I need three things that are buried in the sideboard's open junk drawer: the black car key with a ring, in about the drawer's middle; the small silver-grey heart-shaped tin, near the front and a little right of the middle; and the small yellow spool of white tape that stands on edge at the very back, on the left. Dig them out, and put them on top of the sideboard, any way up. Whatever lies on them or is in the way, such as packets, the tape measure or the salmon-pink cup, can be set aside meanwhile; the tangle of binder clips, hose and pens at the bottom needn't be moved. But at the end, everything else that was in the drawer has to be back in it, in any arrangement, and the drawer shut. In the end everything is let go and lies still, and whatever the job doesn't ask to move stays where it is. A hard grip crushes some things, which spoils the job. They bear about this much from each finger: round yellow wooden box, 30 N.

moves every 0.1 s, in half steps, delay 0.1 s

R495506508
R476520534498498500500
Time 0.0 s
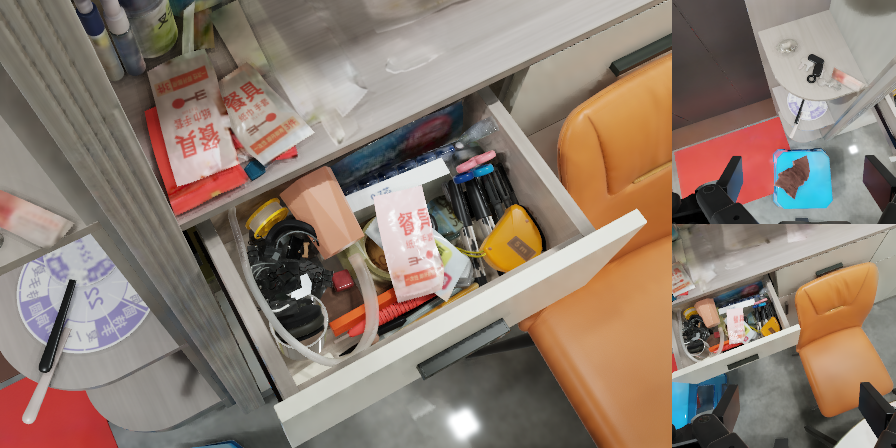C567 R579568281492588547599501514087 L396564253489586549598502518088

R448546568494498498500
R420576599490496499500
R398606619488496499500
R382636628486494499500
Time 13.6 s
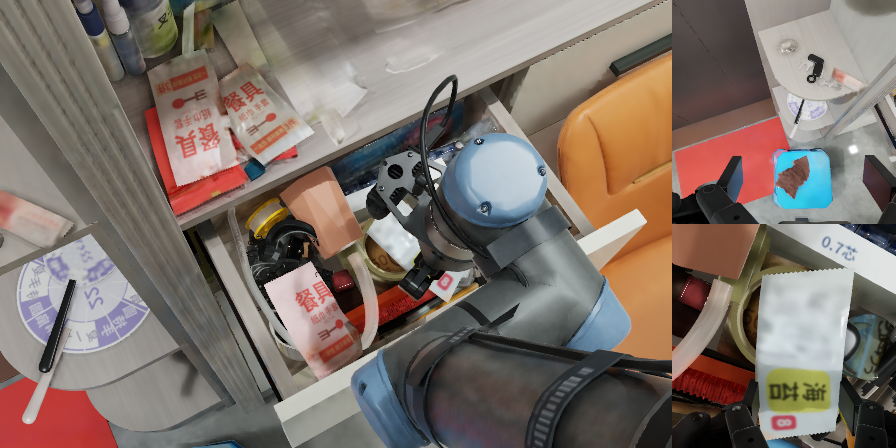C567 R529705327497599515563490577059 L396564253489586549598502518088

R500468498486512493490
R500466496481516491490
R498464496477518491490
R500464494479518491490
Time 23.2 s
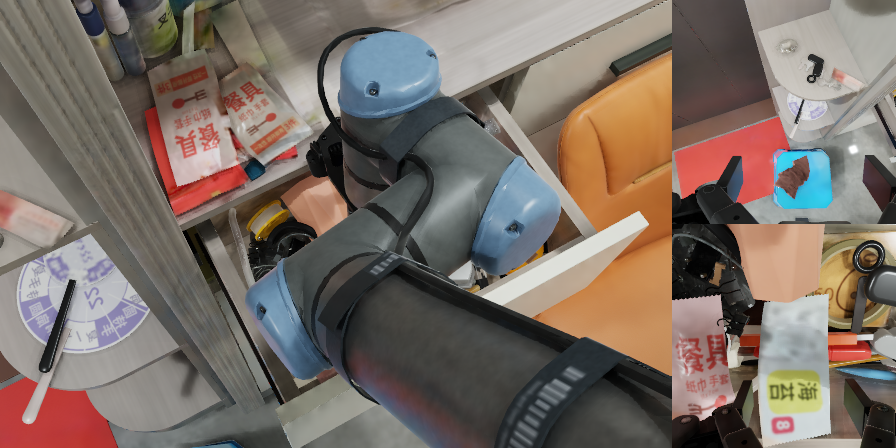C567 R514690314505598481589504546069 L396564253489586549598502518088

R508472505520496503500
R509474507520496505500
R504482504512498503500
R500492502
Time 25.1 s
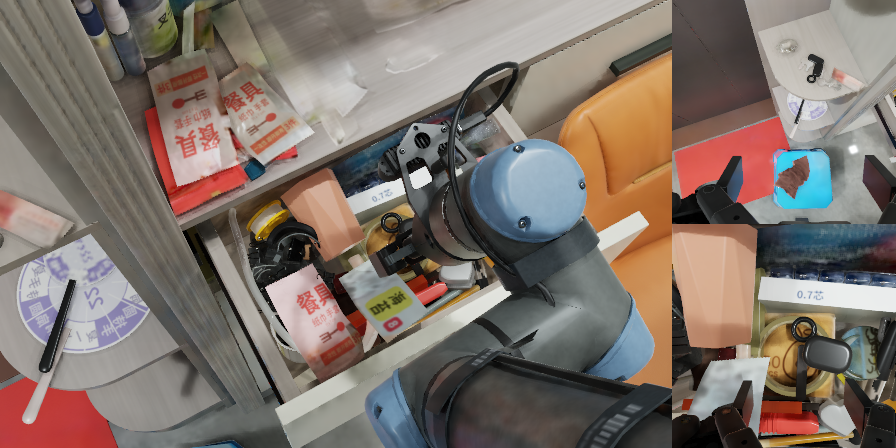C567 R523694329481594527585502552069 L396564253489586549598502518088

R531498514521500511500
R527498508516500507500
R518498505510500503500
R508500501
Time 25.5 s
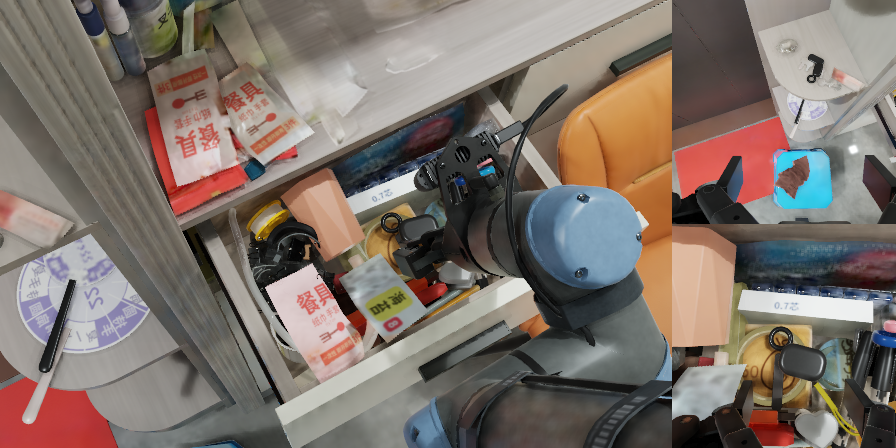C567 R527694332475589538585501553069 L396564253489586549598502518088

R504502500
R504502500
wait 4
R496510504
R494520506
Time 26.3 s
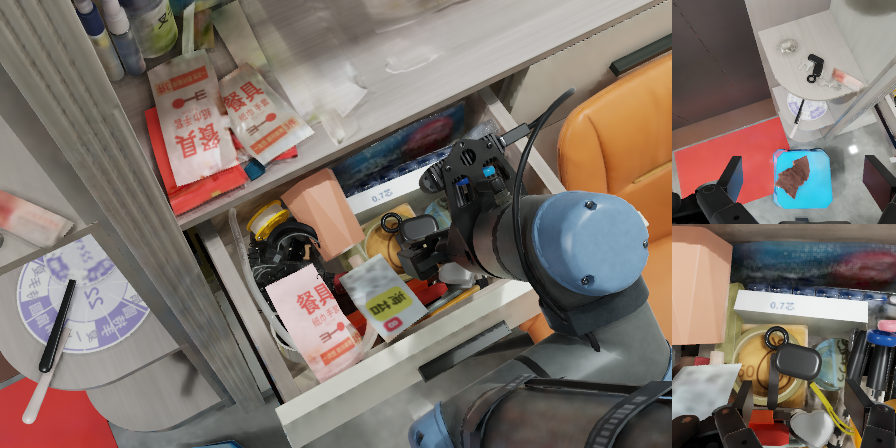C567 R528694332475589539585500553069 L396564253489586549598502518088

R491526511
R491524511
R489524513
R489524513
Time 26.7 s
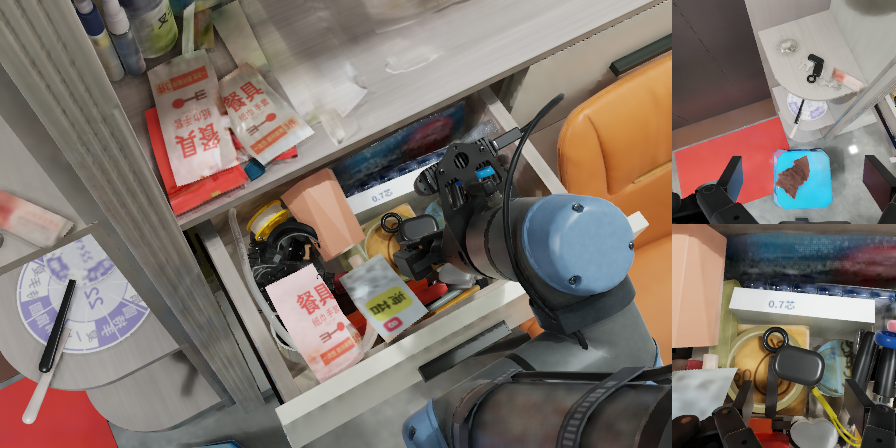C567 R527698334476589539585500553069 L396564253489586549598502518088

R489524513
R489524513
R491520511
R491518509
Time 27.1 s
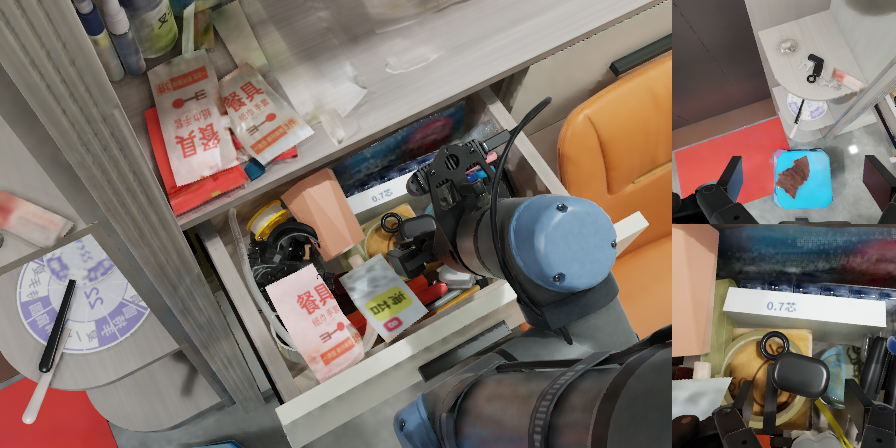C567 R526703336476589539585500553069 L396564253489586549598502518088

R493514509
R493514509
R494508506
R496504502
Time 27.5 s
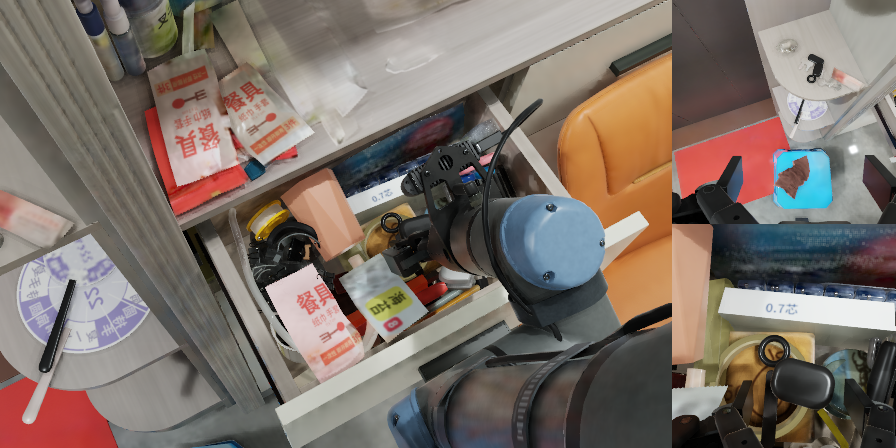C567 R525706337476589539585500553069 L396564253489586549598502518088

R496498500502500500460
R498496500502500500460
R498498500500500500460
R500500500500500500460
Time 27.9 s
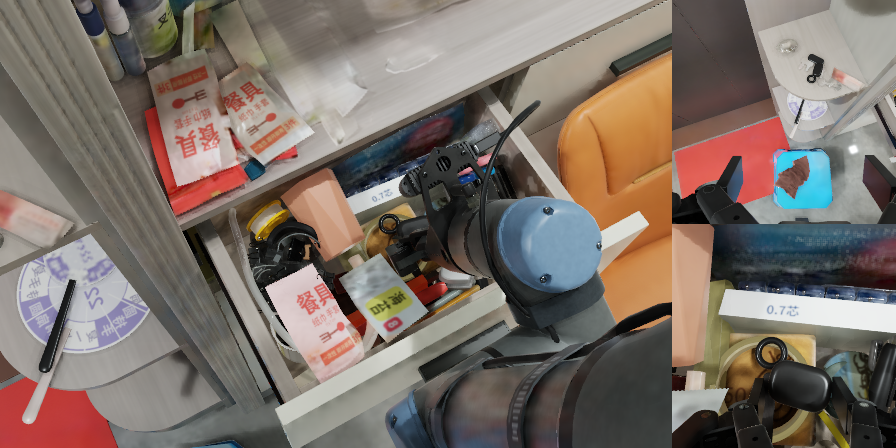C567 R525706337476588540585499553051 L396564253489586549598502518088

R500492500500500500460
R502484498500500500460
R500476498498500500460
R502476500
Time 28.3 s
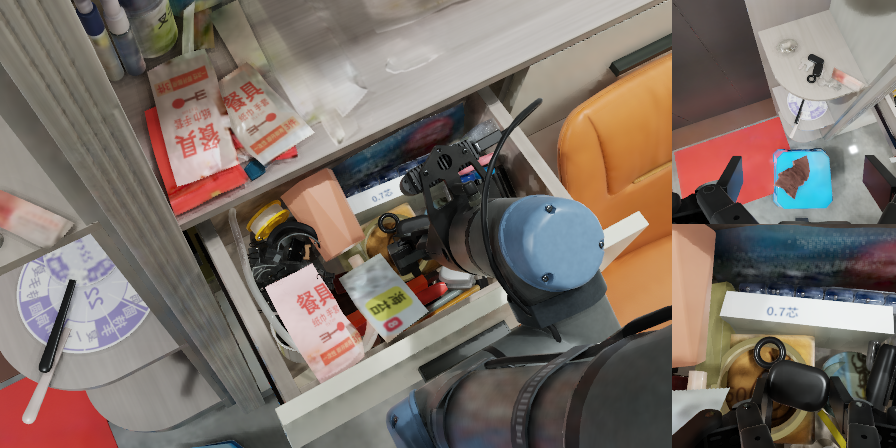C567 R525704337476588540585499553049 L396564253489586549598502518088

R502474502
R506474502496500498490
R506472500
R506472500496500496490
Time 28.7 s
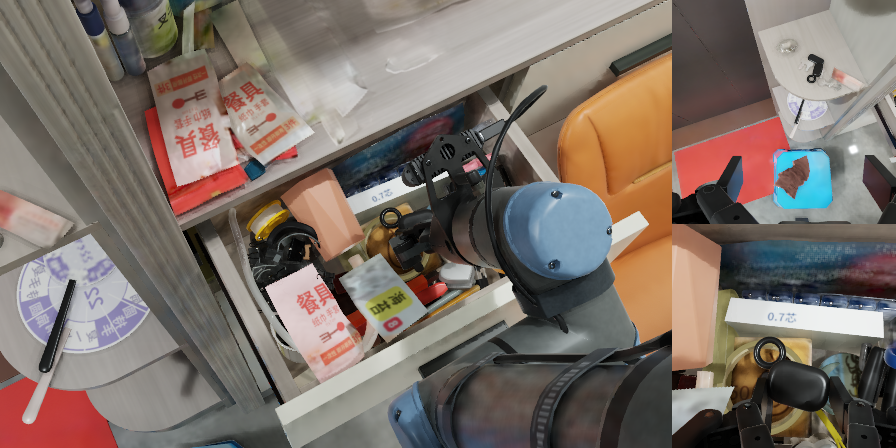C567 R525700337476589539585500553049 L396564253489586549598502518088

R504470502496500498490
R506472502496500496490
R502480502
R502490502
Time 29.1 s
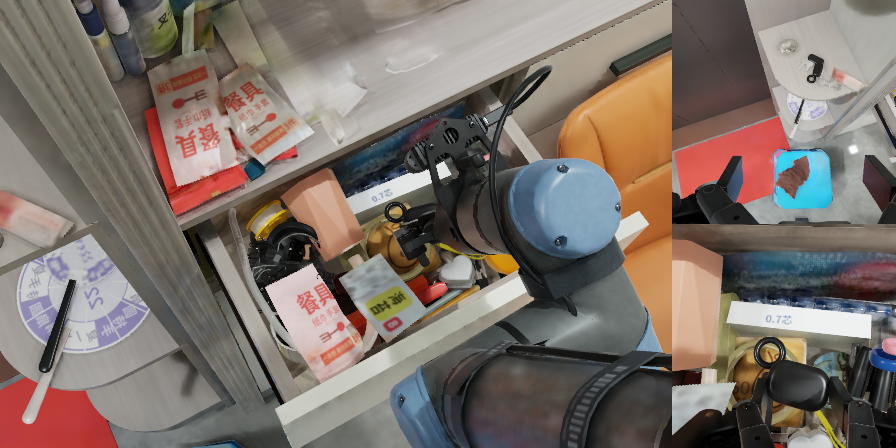C567 R526695337478591536585500553049 L396564253489586549598502518088

hold
hold
R503484508
R514446527
R530398552
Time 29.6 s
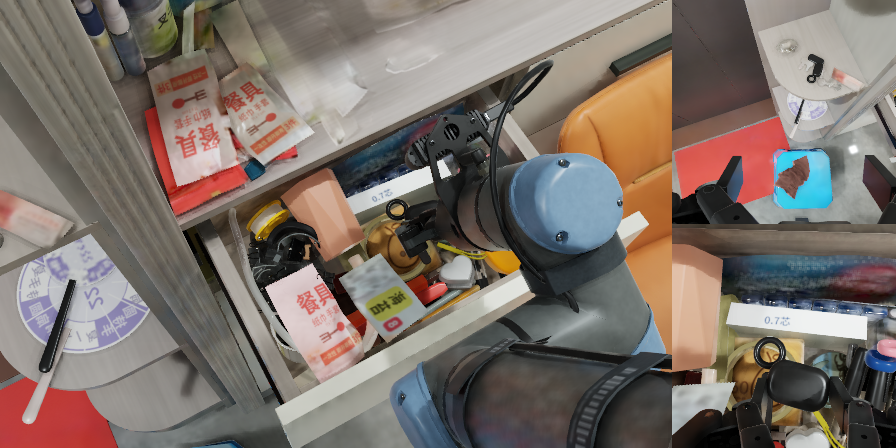C567 R527693338478591536585499553049 L396564253489586549598502518088

R546356565498500500490
R556342560
R557352544
R542396525
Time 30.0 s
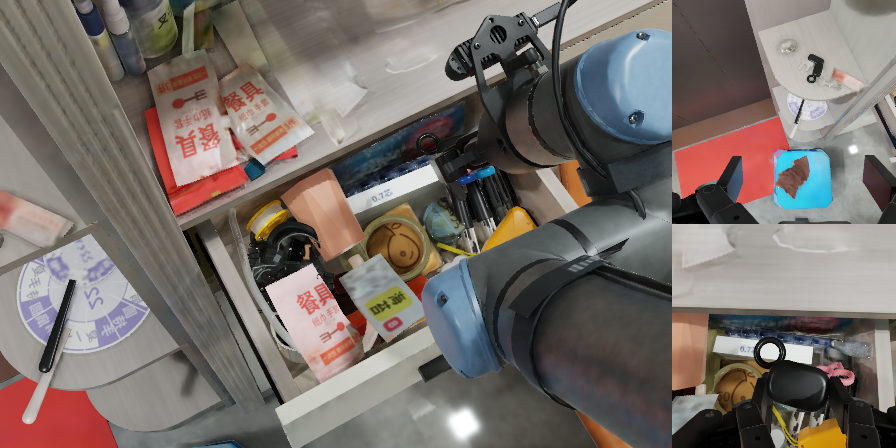C567 R535669348478591535585500553049 L396564253489586549598502518088

R521448511
R504486504
hold
hold
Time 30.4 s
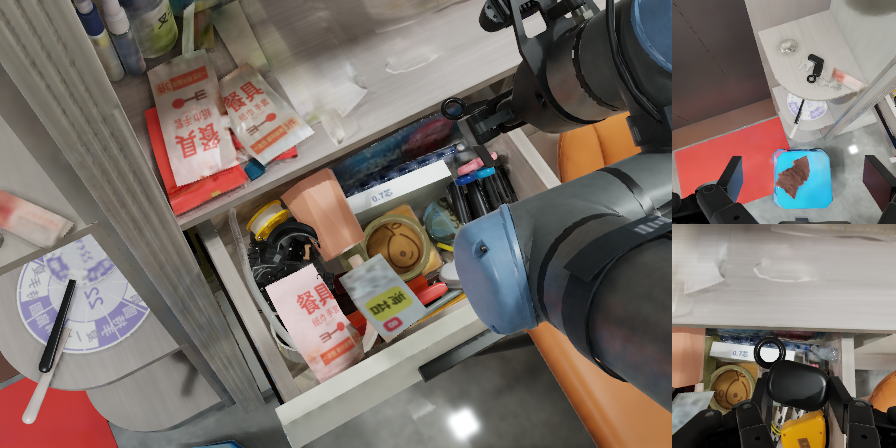C567 R539660350478591535585500553049 L396564253489586549598502518088

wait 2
R501500512
R501500542
R501504582498500502490
R504508614496500504490
R511512632494500504490
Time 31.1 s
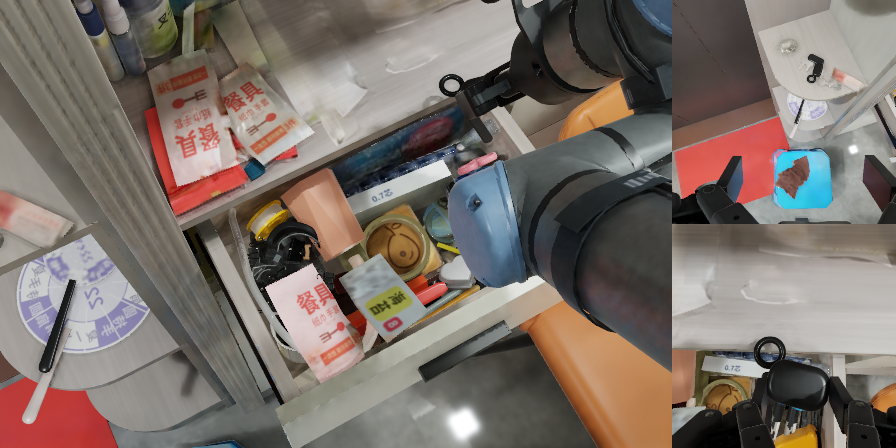C567 R539660360477591535585501553049 L396564253489586549598502518088

R519514633
R524516621496500504490
R522516597
R516512561
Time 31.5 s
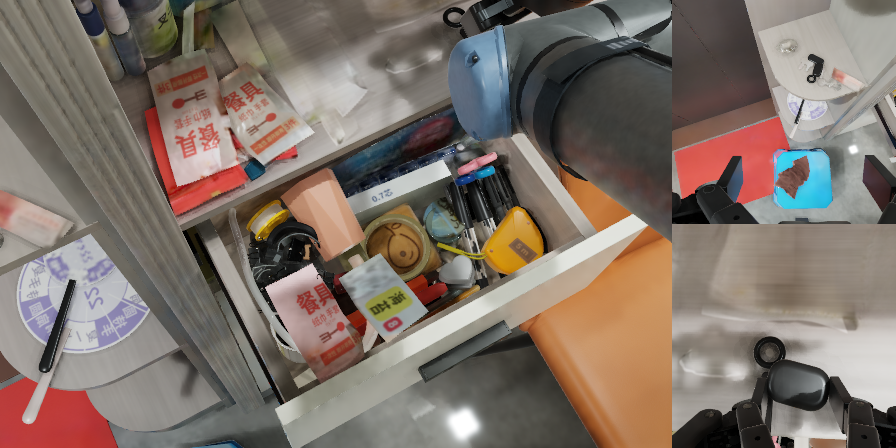C567 R542662383475591533585504553049 L396564253489586549598502518088

R508506528
R504504506
hold
hold
